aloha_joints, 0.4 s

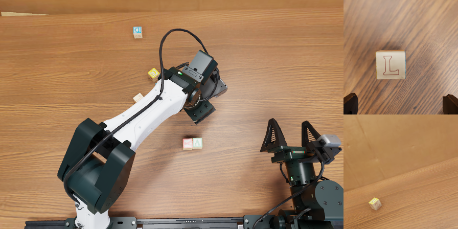R joints -1 2 2 -1 -3 20, 244 -244 196, 100 3 -1, 3 -94 -33, 97. L joints -37 115 86 -44 7 19, 344 -38 75, 16 -28 -94, -84 -54 2, 65. Camera 68 36 788, 33 1 -94, -1 -100 -2
[-0.646, 2.013, 1.510, -0.765, 0.122, 0.332, 0.67, -0.013, 0.039, 0.029, -0.009, -0.057, 0.352, 0.99]

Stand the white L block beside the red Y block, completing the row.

[-0.642, 2.028, 1.513, -0.743, 0.101, 0.320, 0.67, -0.013, 0.039, 0.029, -0.009, -0.057, 0.352, 0.99]
